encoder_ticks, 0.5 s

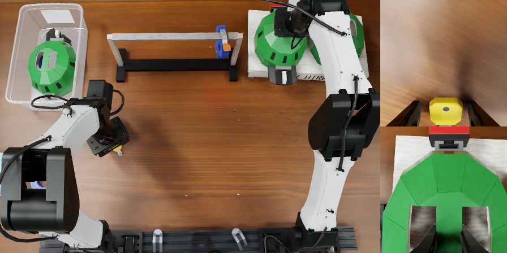R joints 0 132 126 -57 2 2, 557 -242 141, 44 -1 -90, -4 -100 -1, 18. L joints 0 100 53 -46 1 -32, 265 237 14, -4 -3 -100, 51 -86 1, 42. Camera 30 32 894, 31 -1 -95, -2 -100 0
2051,3548,3477,1404,2070,2071,18,2047,3181,2647,1529,2062,1688,42

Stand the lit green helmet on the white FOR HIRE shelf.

2052,3583,3520,1401,2089,2095,0,2047,3181,2647,1529,2062,1688,42
